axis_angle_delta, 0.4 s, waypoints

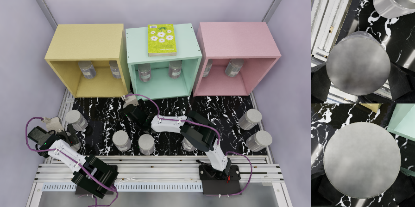R 315 144 63, 74 41 -53, 50 -87 1, 81. L 131 459 79, 52 23 -82, 42 -91 1, 86. Camera -144 4 974, 49 1 -87, 0 -100 -1

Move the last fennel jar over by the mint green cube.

right position: 0.2 0.1 -0.2; rotation: 0.78 0.24 0.57 0.4; gripper: 4.9
left position: 0.6 0.4 -0.6; rotation: 0.75 -0.30 0.59 1.7; gripper: 8.7
